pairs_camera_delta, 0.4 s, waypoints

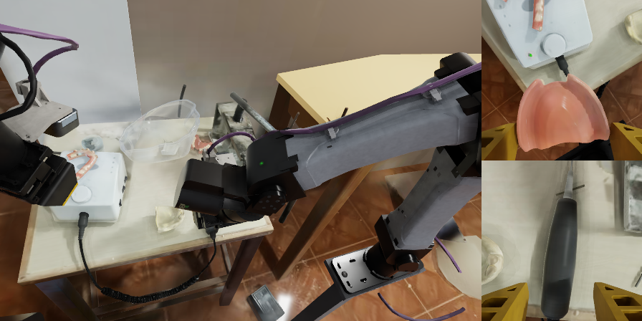R -51 95 568, -35 21 91, 92 -12 38, 43. L -280 33 398, -8 47 88, 95 31 -7, 60. Camera 549, 16 -65 -74

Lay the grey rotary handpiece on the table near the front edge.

R: position x=-10 y=+31 z=+23 rotation rx=-0.6 ry=+5.6 rz=+4.2 grip=-1 | L: position x=+1 y=+0 z=-1 rotation rx=+0.1 ry=+0.2 rz=+0.2 grip=-4
